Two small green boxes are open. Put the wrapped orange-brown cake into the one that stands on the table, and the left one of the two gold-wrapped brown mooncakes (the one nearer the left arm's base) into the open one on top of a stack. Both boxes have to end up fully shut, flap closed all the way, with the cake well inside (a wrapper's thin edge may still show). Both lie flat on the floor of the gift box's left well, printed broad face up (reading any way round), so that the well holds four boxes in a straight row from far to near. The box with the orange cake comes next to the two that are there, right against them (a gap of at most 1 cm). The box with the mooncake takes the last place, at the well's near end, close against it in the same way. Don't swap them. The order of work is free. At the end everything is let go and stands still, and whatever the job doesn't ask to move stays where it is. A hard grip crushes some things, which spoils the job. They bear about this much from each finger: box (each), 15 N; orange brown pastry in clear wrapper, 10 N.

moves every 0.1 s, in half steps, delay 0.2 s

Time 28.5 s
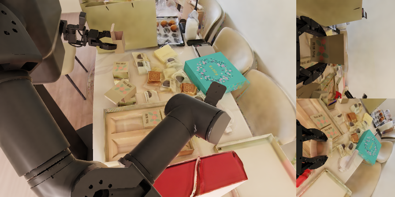C553 R549662348518584551587510453047e477586268 L461654465598519499500495400086e350581453

R472464513512490497500 L520482463497514495500
R463452517515488494500 L527476447496520493500
R457444518515486494500 L532472433494524491500
R472464511510492498500 L521482456497516495500
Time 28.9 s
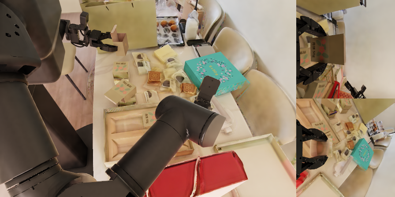C553 R542653352515578560591512461047e472584262 L465650454598515486487493401086e352581455

R472462513512490497500 L519484459497516495500
R463452519516488496500 L522482446497522495500
R457442520515486494500 L529476438494526493500
R472464511509490496500 L518486461497516495500e511512504
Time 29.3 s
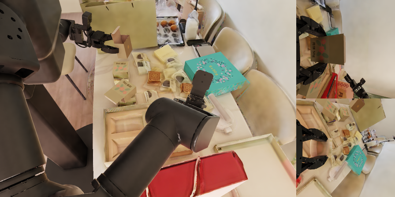C553 R535644355512572568594513469047e468580256 L470646444596510472473491404086e354583458

R472464511510490498500 L516488463497516495500e513518501
R461454517514488497500e478490483 L520486454494520493500
R457442520517486494500e475486481 L527482447494524491500
R472466513510492498500 L517490465497514495500
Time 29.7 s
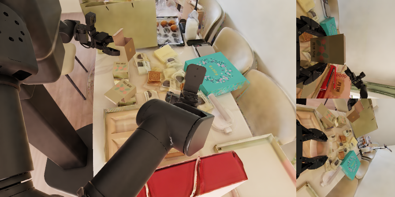C553 R528635358508566575597513478048e465577252 L474643435591505459460490409086e357585460

R472466511510492498500 L517492467497514497500
R463452517516488496500 L518490453497522495500
R457442518515484494500 L523484448496526491500
R472466511510490498500 L515492468497514495500
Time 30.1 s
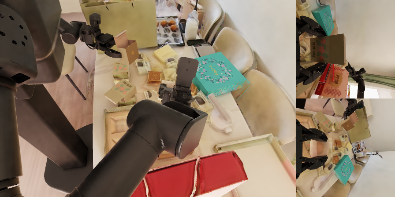C553 R521626361504558581598512487048e461574249 L477641426585500447448489415086e362589462

R472464513510492498500 L516494470497514495500
R460454515514488497500 L517494457495522495500
R455442519517484494500 L524490451494524493500
R472466511509492496500 L514492470499514494500
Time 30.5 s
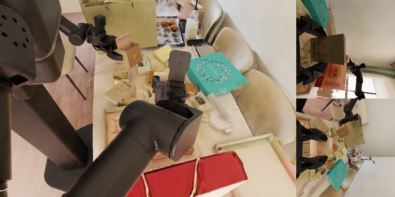C553 R514617364498551586599511496048e459571247 L481638418577494436436489424086e368594464

R470468513510490498500 L515492466497516495500
R462454521516486496500 L517492451494524493500
R462452523518486496500 L524490451496524491500
R464464529516486496500 L525488447496526491500
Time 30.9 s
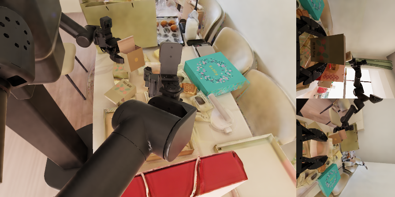C553 R507608367492542590600508505048e457569245 L484637410567489426426490434086e375599465

R461472538515486494500 L529486438493532489500
R472482531511490495500 L523488456494522493500e547536479
R479498534510492500500 L524490460494520493500e544532478
R484506538508494498500 L520492454494522493500
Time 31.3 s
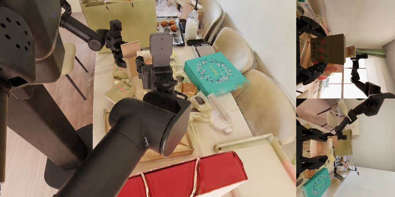C553 R501601373485533593599503514048e457571246 L488634399550482415413493450086e386606463

R484506538508494498500 L525488455496522491500
R493502522504496499500 L513494475497512495500
R496506517504496501500 L512494479497510497500
R498508519 L509496475498512498500
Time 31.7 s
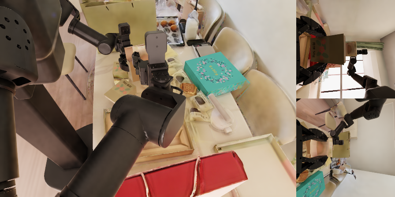C553 R497602380482529594598501519048e459578250 L492633391537477410407496463086e395612459

R495508522504496499500 L513494476497510497500
R496504519 L508496480499510496500
R497504515504498499500 L506496482500508498500
R499504513 L507498486498506498500
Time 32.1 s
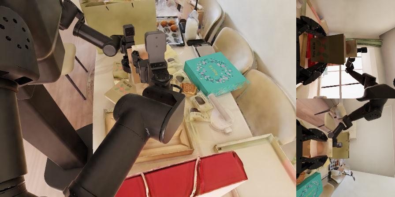C553 R496603383479527594598501521048e460582252 L494632387529475408405498470086e401614457

R499506513502498500500 L505500485498508498500
R497506513 L505498485500508498500
R498504511502498500500 L506496488
R499502506e498514509 L501500494
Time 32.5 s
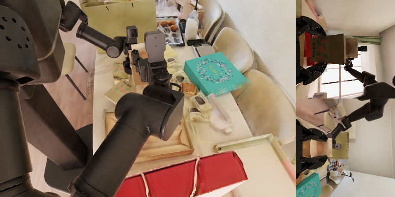C553 R496604386479525594598500522048e460584254 L495631384524473407403499475086e404616455

L499502496
hold
hold
hold
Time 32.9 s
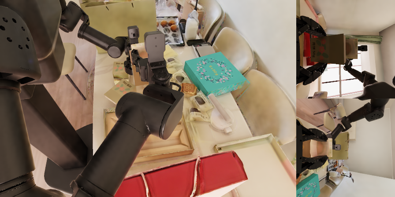C553 R495605387478525594597500523048e460586256 L496631384523473406403500476086e406616455

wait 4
R499504504
R498508509
R498508509
R498510509
R496510511
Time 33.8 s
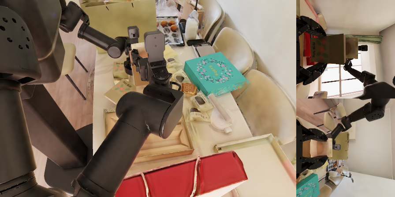C553 R495605388478525594597499523048e460587256 L496631383523473406403499477086e406616455

R496508509
R496508509
R498510511
R498508511
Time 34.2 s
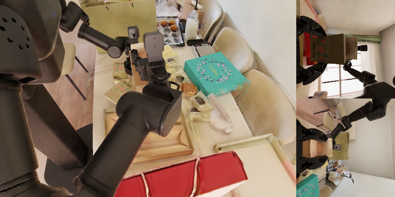C553 R495607389478525594597499523048e461589258 L496631383523473406403499477086e406616455

R498508511
R498508511
R496508509
R498508509
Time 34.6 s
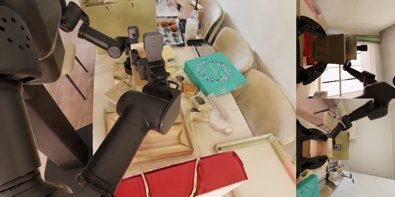C553 R494608391478525594597499523048e461590259 L496631383523473406403499477086e406616455

R496510511
R498508511
R498510509
R498512509
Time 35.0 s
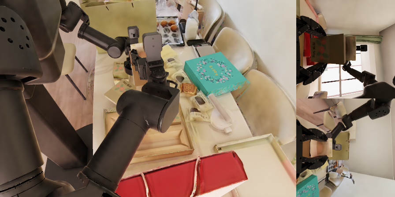C553 R494610393478525594597499523048e461592260 L496631383523473406403499477086e406616455

R497508507
R497510505
R499514504
R497512505
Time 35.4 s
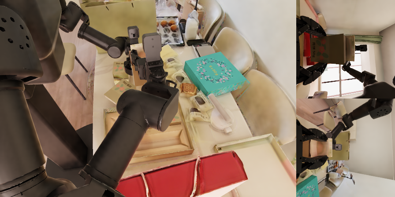C553 R494611394478525594597499523048e461593261 L496631383523473406403499477086e406616455

R496512501
R498514498
R498514498
R498512498
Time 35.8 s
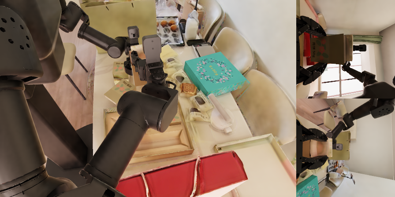C553 R494613395478525594597499523048e461594262 L496631383523473406403499477086e406616455

R497514497
R497512497
R497512497
R497514497
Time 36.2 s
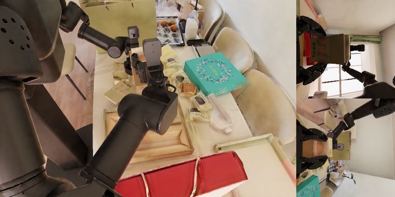C553 R494615394478525594597499523048e460594262 L496631383523473406403499477086e406616455

R497512497
R498506498500500502523
R498502498500500502523
R498504498500500502518
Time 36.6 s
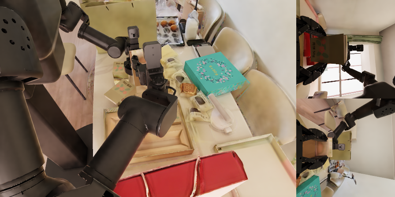C553 R494617394478524594597499523050e460595262 L496631383523473406403499477086e406616455

R496502501500500502507
R498502500
hold
hold
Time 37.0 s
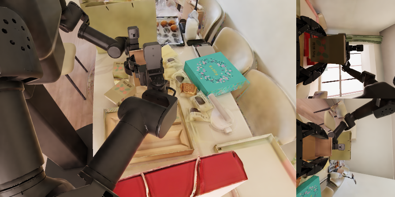C553 R494617394478524595597500523070e459595262 L496631383523474406403499477086e406616455

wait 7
R504492483 L498522502515502503500
R508484465 L497544507530502507500
R510484463497500497500 L496552511539500510500
R508486472495500497500 L494550510539500508500
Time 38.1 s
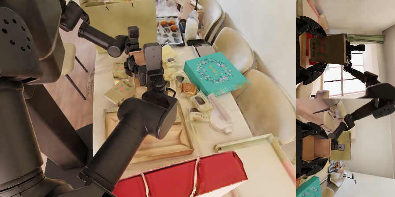C553 R494617392478524595597501523070e459594261 L496634383523480405403500477086e405615457

R502490481491498496495 L492540508539502508500
R503492487487498495495 L493530506539502510500
R503490493487498495495 L493520504539502510500
R505490495486500493495 L492516502539500508500
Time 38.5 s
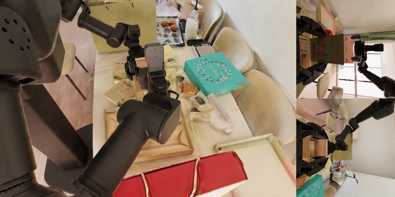C553 R495615386478530593597501523067e460589257 L496644385523513404403500476086e404607468

R503492497486500493495 L492510500539502508500
R502490498488498494495 L493508497537502508500
R503498493491498496495 L498502498539502508500e521484520
R502508491493498495495 L496502499539502508500
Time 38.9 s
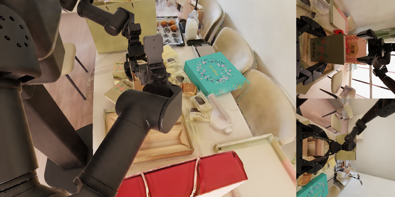C553 R495615386479539590597501523062e462586256 L495647386522538410403500476086e405601476

R499520488495500497495 L498496498538502506500
R499524486500500498495 L498498498539502508500
R499528486500500500495 L500496498539502508500
R500532484498500502495 L501494494536502506500
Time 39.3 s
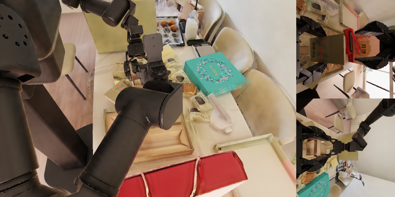C553 R496617384479542588597499523056e463585256 L494649386518563425403500476086e412599478

R500530484498500500495 L501496494536502506500
R500530484498500500495 L501496494537502508500
R502536481500500500495 L501494496521502503500
R505546476498500500495 L503494495506502499500
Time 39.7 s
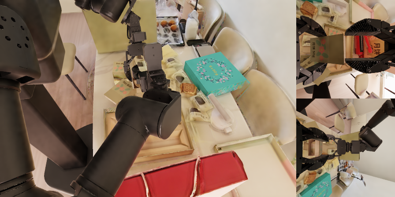C553 R496623382479542588597500523050e460586255 L494650387512585448403499476086e428600475

R503552477498500500495 L501502504
R504544481498500500495 L501502504
R501528487498500500495
R501522494
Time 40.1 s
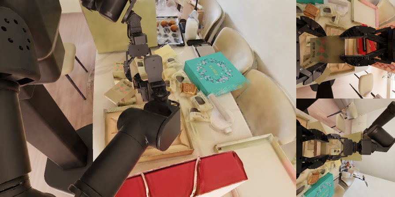C553 R497630378479542588597499523045e458586255 L494649386512586450403501477086e435600473

R501522494
R501524494
R501516496
R498514500
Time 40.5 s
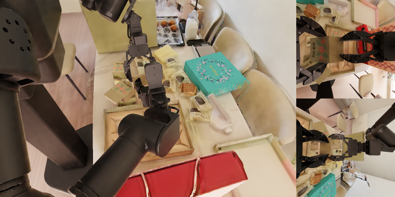C553 R497635377479542588597499523041e457588255 L494649386512586450403501477086e435600473

R497514503
R497516505
R499514504
R498510502
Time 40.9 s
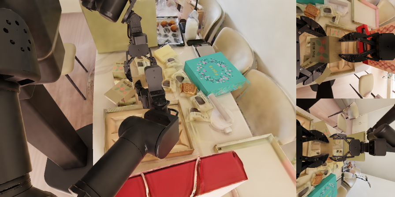C553 R497638377479542588597500523041e457589256 L494649386512586450403501477086e435600473

R500506500
hold
hold
hold
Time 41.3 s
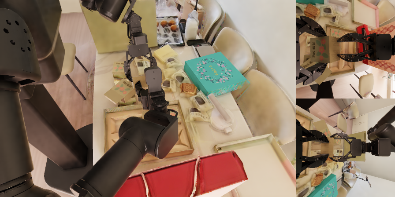C553 R497639378479542588597500523041e457590257 L494649386512586450403501477086e435600473

hold
R498502502
R499504504
R499504504
R499504504
R499504504
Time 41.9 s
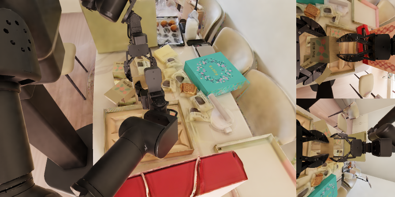C553 R496640378479542588597500523041e457590257 L494649386512586450403501477086e435600473

R501504504
R501504504
R501504506
R501504506
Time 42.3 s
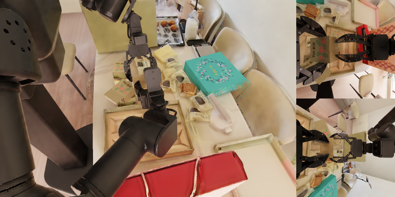C553 R496641379479542588597500524041e457591258 L494649386512586450403501477086e435600473

R501504506498500500500
R500500500500500500500 L499498496
R500500500 L499498494
R502500498 L499498494
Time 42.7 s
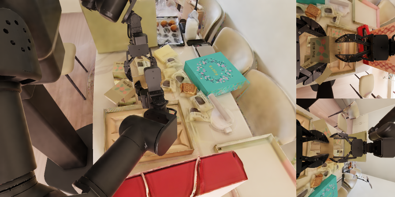C553 R496641380479543588597500523041e457592258 L494649387513586451403501476086e435600473

L499498496
L499498496
R508490472 L499498496
R516476445
R521472438 L501502504
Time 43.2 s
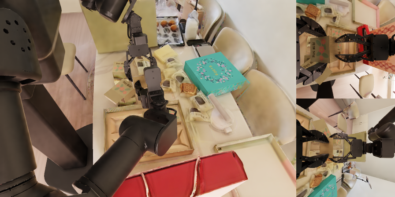C553 R496641379478542588597500524041e457591257 L494649386512586450403501477086e435600473

R528468444500500498510 L502508500505490505500
R533468445500500500510 L502512491509480510500
R539472446498502498507 L502508481506480509500
R543472447498502498515 L505512485500484508500
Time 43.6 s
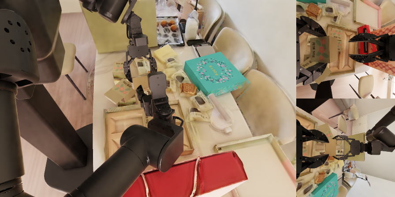C553 R499636368478542588597500524045e456584252 L494650385512587452404498472086e436601471

R528480469500500498513 L503508493499490506500
R516492488500502498510 L500502500507492505500e562440529
R519484477 L501502496512484506500e592426524
R534476461 L508498498514478507500e600422514
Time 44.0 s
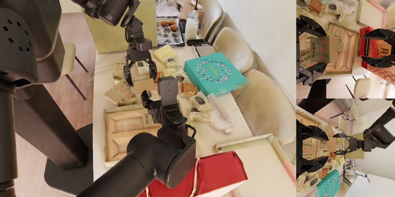C553 R505632360479543588597500523060e457579250 L494652382512588454407493464086e440604465

R550470450500500498512 L507494494515470511500e593438495
R550468448502500498512 L506492488516464515500e584458475
R548468450499502496510 L505488485514462517500e574466467
R546470449500502498516 L507488484515460519500e571466467
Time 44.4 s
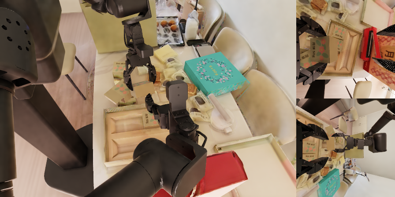C553 R511628352477542588597501524068e457577249 L494656380512590459410493458086e448598466

R548466448500502498513 L509494486515460521500e564464473
R548470450500502498510 L508502490515462521500e555464479
R530478471 L508512492517462519500e546470477
R515490493 L506520488516468517500
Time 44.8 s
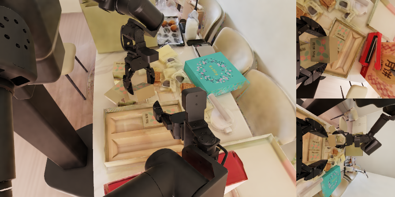C553 R519622342478543588597501524084e459575248 L493655376510593466421487440086e457594462

R502494502 L500522482514470517500
R502494502 L499520480512470516500
R502496500 L498522482512470516500
R502496500 L497522480512468516500
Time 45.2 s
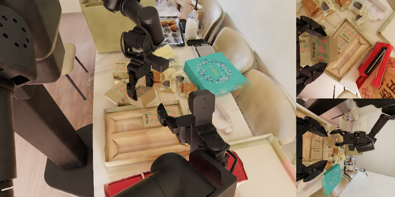C553 R522621340479543588597500524087e459575248 L494658372505597477440485421086e464591456

R502496500 L496524481512468516500e523488476
L492526481512468518500e524482480
L495528489514470515500
L491530486512470516500
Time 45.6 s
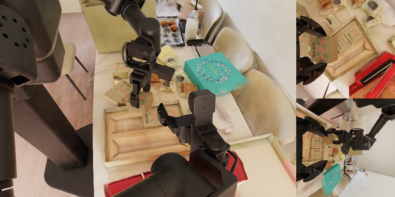C553 R522621340479543588597500524087e459575248 L493662368497599485463485408086e467592450

L484536485512468516500e509500475
L480540486512468518500e511496477
L481544496511472514500
L480546501509476512500
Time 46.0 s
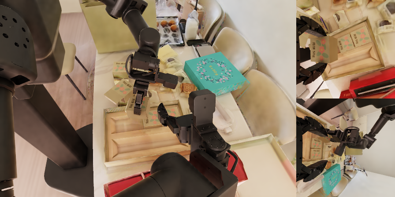C553 R522620340479543588597500524087e459574248 L490668364488599492487490401086e468592445

L476542501507482511500e504502489
L479532499506486509500e510490491
L489524505507490505500
L490522502505490505500
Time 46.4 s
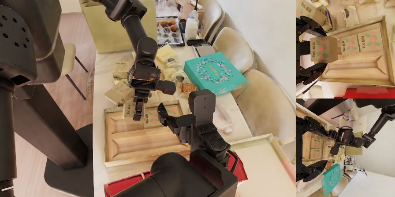C553 R522620340479543588597500524087e459574248 L486676363480598494504495400086e468594442

L490518500503492505500
L490516500503494503500e511486495
L492514502503494503500e516482496
L497512507504496501500
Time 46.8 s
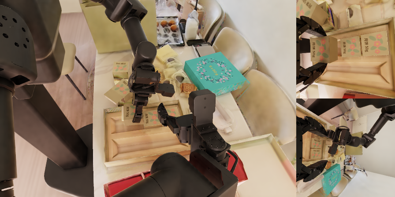C553 R522620340479543588597500524087e459574248 L484680363477597496511498401086e469594441

L497514503502494502500
L496510501
L496506501e507492496
Le508490498
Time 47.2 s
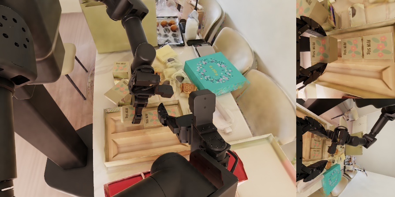C553 R522620340479543588597500524087e459574248 L483683363476597497515500401086e470592440

L503500503
hold
hold
L502506502
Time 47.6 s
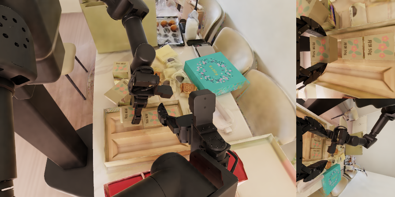C553 R522620340479543588597500524087e459574248 L482683363476597496515500401086e471591440

L505512503502500502500
L505512503
L502512502
L500514502
L500514500
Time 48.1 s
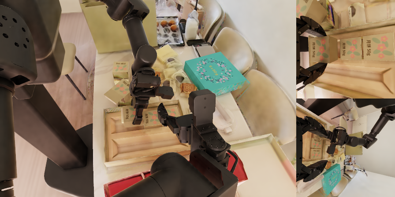C553 R522620340479543588597500524087e459574248 L484685364475597497515501401086e471591439

L500514500
L500516500
L498514502
L498514500
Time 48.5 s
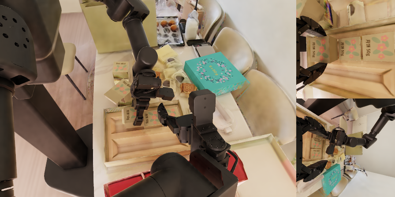C553 R522620340479543588597500524087e459574248 L484687364475597497515501401086e471592437

L498516500
L496514501
L496514501
L498516498
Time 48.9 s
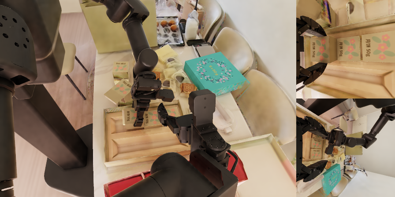C553 R522620340479543588597500524087e459574248 L484690364475597497515501401086e471593436

L498516500
L498514500
L498516500
L496514499
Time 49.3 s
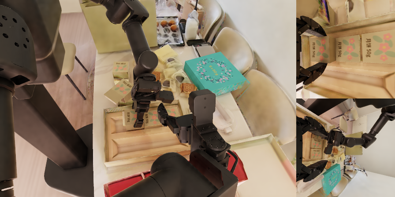C553 R522620340479543588597500524087e459574248 L484692364475597497515501401086e470593435

L496514501
L498516500
L498514500
L498514500
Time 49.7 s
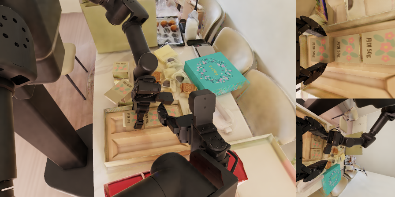C553 R522620340479543588597500524087e459574248 L484695364475597497515501401086e470594434

L498516500
L498514500
L498514500
L498516500
